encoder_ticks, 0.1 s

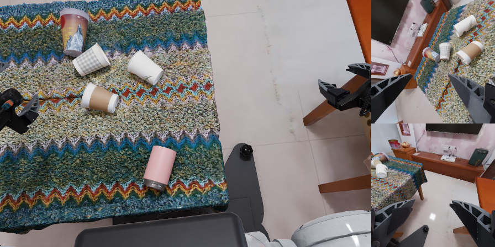R joints -111 -67 138 -113 -3 37 70, 358 -416 172, 75 29 -59, 37 -93 2, 79. L joints 128 -37 -122 -133 8 30 -42, 399 318 218, 76 -14 -63, -62 -41 -66, 79. Camera 94 -21 835, 27 -3 -96, -11 -99 0
790,1290,3619,759,2018,2468,2845,79,3508,1629,655,531,2139,2387,1575,79

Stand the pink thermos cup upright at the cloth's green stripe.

790,1290,3619,759,2018,2468,2845,79,3541,1778,659,526,2174,2318,1579,79
